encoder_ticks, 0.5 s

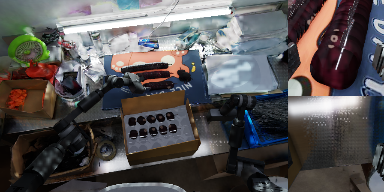R joints -70 75 101 -108 13 130 -7, 476 -436 173, 0 0 -100, -1 -100 0, 80. L joints -141 -100 146 -42 -65 43 35, 735 -28 189, 27 -70 -66, -90 -42 7, 73. Camera 53 -19 1314, 47 0 -88, -2 -100 -2
1252,2898,3201,819,2197,3531,1966,80,439,908,3705,1574,1307,2534,2448,73

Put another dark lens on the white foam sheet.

1252,2898,3201,819,2197,3531,1966,80,443,910,3702,1578,1304,2531,2458,66
